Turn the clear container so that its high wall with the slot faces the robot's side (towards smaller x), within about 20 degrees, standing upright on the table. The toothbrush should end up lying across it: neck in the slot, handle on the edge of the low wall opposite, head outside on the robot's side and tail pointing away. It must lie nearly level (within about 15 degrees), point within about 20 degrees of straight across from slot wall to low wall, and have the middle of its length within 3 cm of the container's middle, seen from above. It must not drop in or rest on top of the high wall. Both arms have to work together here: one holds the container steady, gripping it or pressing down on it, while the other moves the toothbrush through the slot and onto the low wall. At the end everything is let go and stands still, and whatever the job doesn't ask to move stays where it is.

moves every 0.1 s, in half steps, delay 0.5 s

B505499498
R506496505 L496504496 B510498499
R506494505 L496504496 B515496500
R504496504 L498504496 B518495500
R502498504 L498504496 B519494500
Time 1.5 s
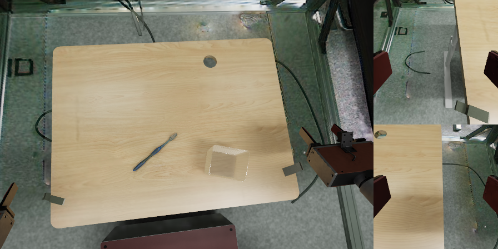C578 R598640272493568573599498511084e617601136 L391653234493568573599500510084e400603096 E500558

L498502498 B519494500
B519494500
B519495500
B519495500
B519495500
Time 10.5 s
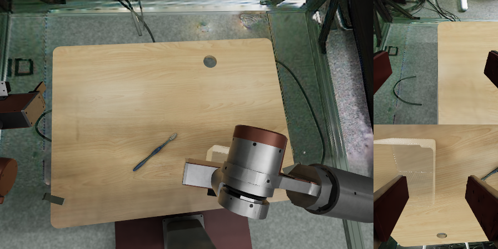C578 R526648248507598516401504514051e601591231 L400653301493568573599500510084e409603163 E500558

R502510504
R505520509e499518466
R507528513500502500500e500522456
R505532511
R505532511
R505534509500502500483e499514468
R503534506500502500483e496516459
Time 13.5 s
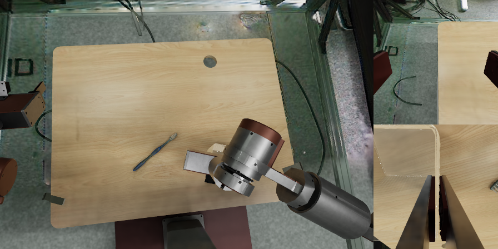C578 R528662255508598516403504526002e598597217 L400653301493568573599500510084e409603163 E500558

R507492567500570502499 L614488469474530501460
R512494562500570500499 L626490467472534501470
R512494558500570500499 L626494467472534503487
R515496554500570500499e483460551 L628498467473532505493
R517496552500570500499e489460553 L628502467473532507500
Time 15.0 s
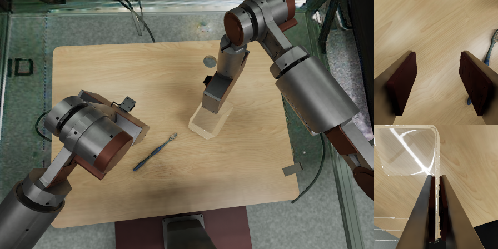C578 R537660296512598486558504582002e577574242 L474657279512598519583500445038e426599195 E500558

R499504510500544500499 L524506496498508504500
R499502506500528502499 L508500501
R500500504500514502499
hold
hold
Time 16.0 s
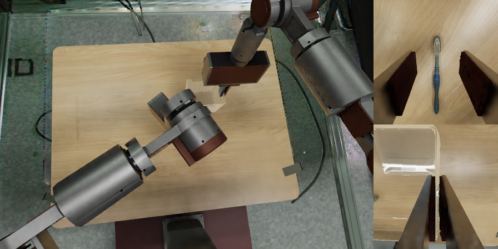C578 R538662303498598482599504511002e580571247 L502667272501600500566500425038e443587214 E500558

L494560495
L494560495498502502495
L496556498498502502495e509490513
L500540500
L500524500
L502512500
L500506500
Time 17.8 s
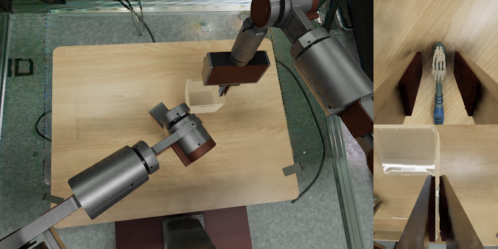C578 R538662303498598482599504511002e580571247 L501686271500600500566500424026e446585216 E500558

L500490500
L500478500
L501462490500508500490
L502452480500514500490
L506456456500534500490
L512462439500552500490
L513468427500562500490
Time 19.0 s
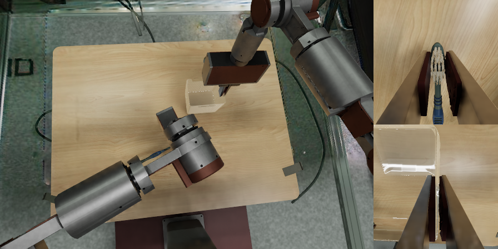C578 R538662303498598482599504511002e580571247 L504673262501600501539500408012e440590211 E500558

R477500486 L513482451500568500490e517516451
R464500476 L515484453500566500490
R455500469 L514486461500566500490
R451502467 L513488467500566500490e522510458
R451504469 L513490471500566500490e524508460
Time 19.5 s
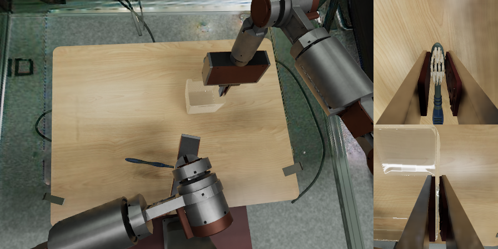C578 R538662302498598482599504511002e579571247 L507666243500600501469501405012e437595202 E500558

R453504471 L513492475500564500490
R466506479 L510494483500564502490
R477508486 L509494489500562502490e518500482
R490508495 L508496501500544500490e518500486
R498506500 L505498509498530500490
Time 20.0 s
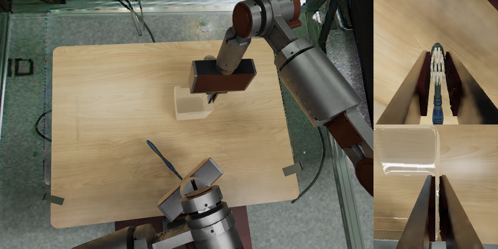C578 R527662296497598482599505511002e574571243 L511663234501600501418501443012e441598193 E500558

R500504500 L500498518500516500490
R500504500 L498498524e517498492
Re507500509 L498500518e522500478
R500502500e509500509 L501500508
L500500504
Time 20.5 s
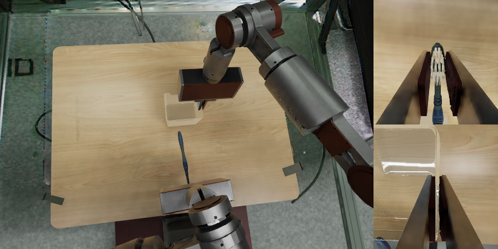C578 R522664292498598482599504511002e571570242 L513661232500600500401500485012e444598189 E500558

hold
hold
hold
L500500504
L499502506500498500490
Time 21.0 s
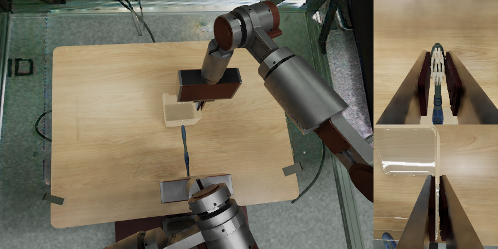C578 R521664292497598482599505511002e571570243 L513661236501600501401501489012e447598189 E500558

L497504514
L496504522500498500490
L497502532e513494507
L498502540e515490514
L499502548
L498500556
L498500560
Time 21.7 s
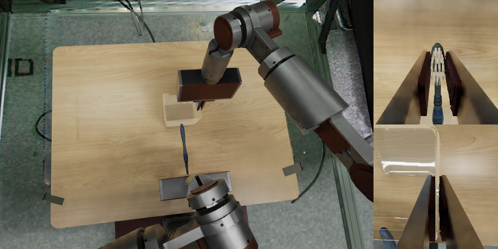C578 R521664292497598482599505511002e572570243 L512662238500600501401500488012e447597191 E500558

L498498562498500500490
L498496562
L498496564e496470564
L496494558496498498490e491466569
L497492554492500499490
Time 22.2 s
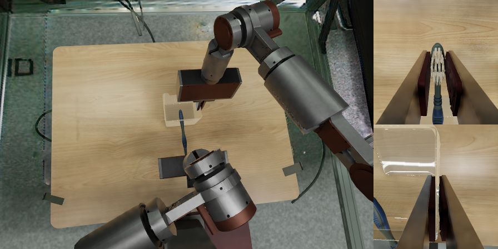C578 R521664292497598482599505511002e572570243 L511663249500600501401500488012e449594197 E500558

L496490544488500499490
L496488536484500498490
L497490530484500498490
L497490528484500498490
L498494518488500499490
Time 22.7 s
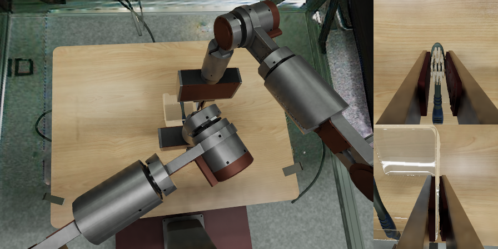C578 R521664292497598482599505511002e572570243 L511662264501600497401501488012e450586212 E500558

L498494516494498499490
L499496506
hold
hold
hold
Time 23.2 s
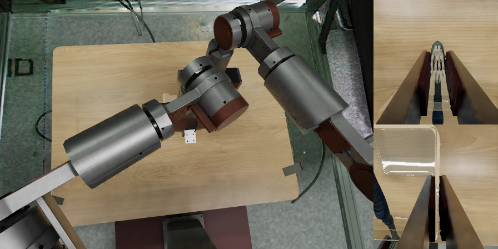C578 R521664292497598482599505511002e572570243 L510660273503598482401501488012e449573230 E500558

hold
L500500500500500500524
L500500500500500500524
L500500500500500500514
hold
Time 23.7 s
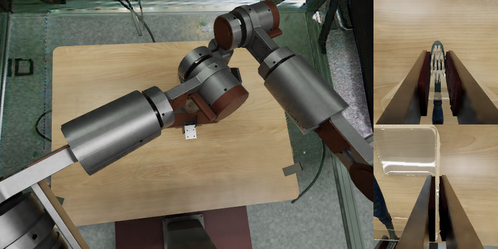C578 R521664292497598482599505511002e572570243 L511660273503598481401501488012e449569234 E500558

hold
hold
hold
hold
L500498498
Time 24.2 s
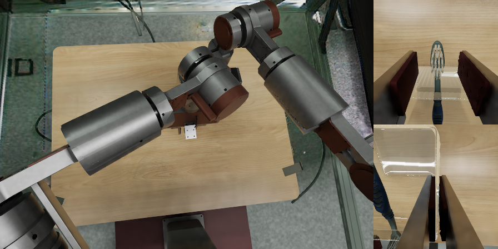C578 R521664292497598482599505511002e572570243 L511660273503598481401501488035e449569234 E500558

L500496496
R500498500500502500531 L502486484
R500496502500502500531 L503478472
R502482504500500500516 L493474465e485538468
R502470504 L486470464e482542462
R503458506 L457476466498500500510
R505450509 L432480473498500500510
R521450506500500500508 L412484479
R536454502500500500508 L404486478
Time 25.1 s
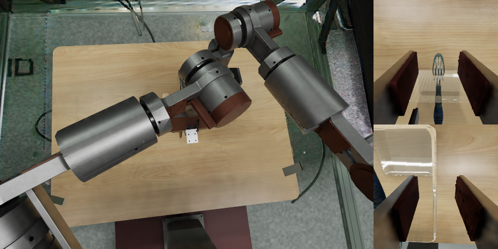C578 R521664292497598482599505510032e572570243 L511656269503598482401501488035e445572232 E500558

R551460497 L403488480e430538461
R557462498 L407488481e438534458
R545474496e544520502 L433492485
R528484497e535510508 L455496491
R516492500 L478496496
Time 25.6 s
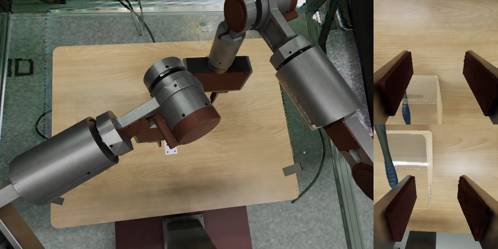C578 R524652294497598482599504511038e575573243 L496650262503598481401501488045e432582225 E500558

R506498501 L494498497
hold
hold
hold
hold
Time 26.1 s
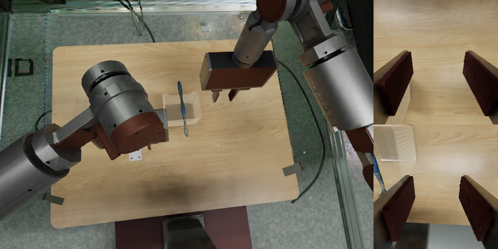C578 R535645294497598482599505511039e584578242 L478648259503598481401501487045e419588218 E500558

hold
hold
hold
hold
hold
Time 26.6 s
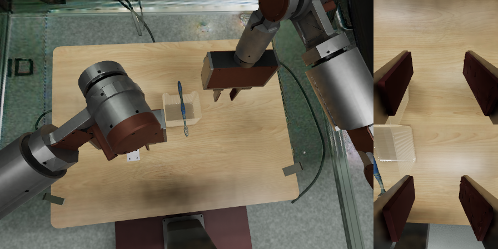C578 R535645294497598482599505511039e585578242 L478648259503598481401501487045e418588218 E500558

hold
hold
hold
hold
hold
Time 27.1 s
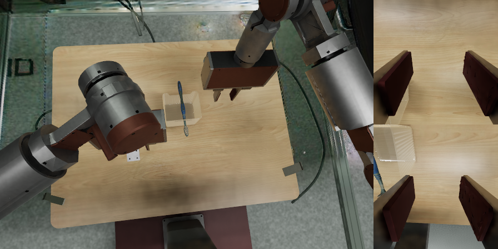C578 R535645294497598482599505511039e585578242 L478648259503598481401501487045e418588218 E500558

done
